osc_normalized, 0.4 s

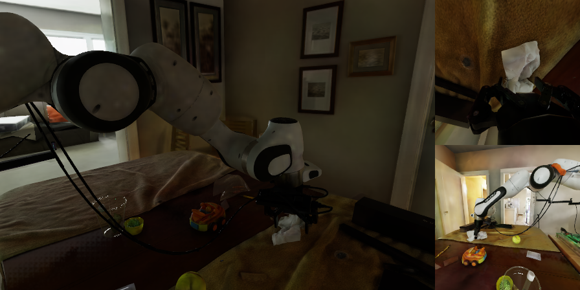R 810 -89 31, 20 -2 -98, -36 93 -10, 86. Camera 202 -444 480, 64 72 -27, 75 -66 1

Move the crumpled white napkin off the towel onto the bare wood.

[0.000, 0.000, 0.000, 0.000, 0.000, 0.000, -0.85]
